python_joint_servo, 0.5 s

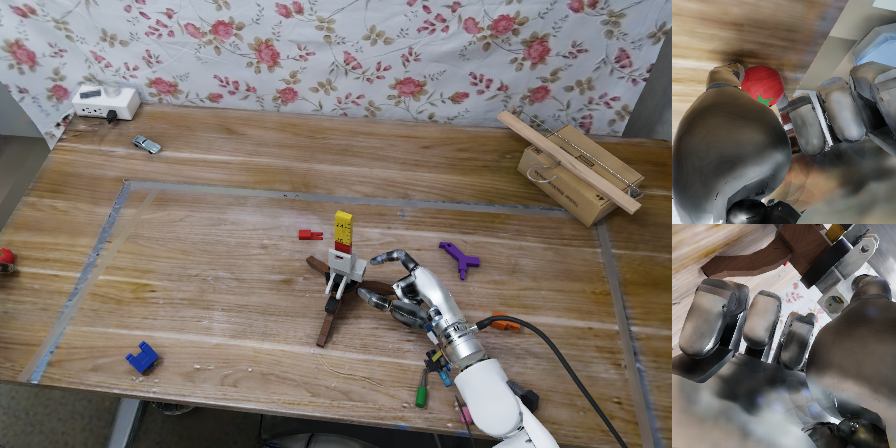R joints -68 -28 -18 -91 -6 21 -4, 504 -67 110, 31 95 1, -95 31 4, 52, tips 26 -128 249, 26 -191 248, 29 -143 144, 51 -138 138, 63 -148 117. L joints 47 50 2 -55 31 6 -16, 558 664 10, 21 -16 -97, 59 81 -1, 42, tips -46 145 231, -45 198 231, -14 157 133, 6 159 130, 23 168 117. Camera 36 -36 891, 60 4 -80, 6 -100 0
right.servo_j([-1.185, -0.494, -0.305, -1.596, -0.108, 0.361, -0.066])
right.gripper.move(0.052)
right.move_thumb(0.026, -0.128, 0.249)
right.move_index(0.026, -0.191, 0.248)
right.move_middle(0.029, -0.143, 0.144)
right.move_ring(0.051, -0.138, 0.138)
right.move_little(0.063, -0.148, 0.117)
left.servo_j([0.826, 0.865, 0.028, -0.964, 0.538, 0.102, -0.273])
left.gripper.move(0.042)
left.move_thumb(-0.046, 0.145, 0.231)
left.move_index(-0.045, 0.198, 0.231)
left.move_middle(-0.014, 0.157, 0.133)
left.move_ring(0.006, 0.159, 0.130)
left.move_little(0.023, 0.168, 0.117)

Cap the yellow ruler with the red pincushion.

right.gripper.move(0.054)
right.move_index(0.027, -0.191, 0.248)
left.servo_j([0.875, 0.894, -0.014, -1.074, 0.521, 0.165, -0.329])
left.gripper.move(0.000)
